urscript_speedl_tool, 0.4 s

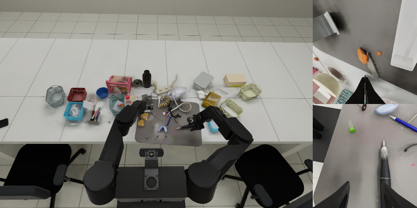R 280 1129 585, -50 86 -9, -19 0 98, 45. L -124 1201 795, -30 84 46, -6 46 -89, 1. Camera 1212, 2 82 57, 100 -3 0

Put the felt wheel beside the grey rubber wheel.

speedl(in_tool([0.000, 0.000, 0.000, 0.00, 0.00, 0.00]), a=5) # right
rq_move(138) # right
speedl(in_tool([0.004, -0.020, -0.081, 0.00, -0.03, 0.00]), a=5) # left
rq_move(255) # left
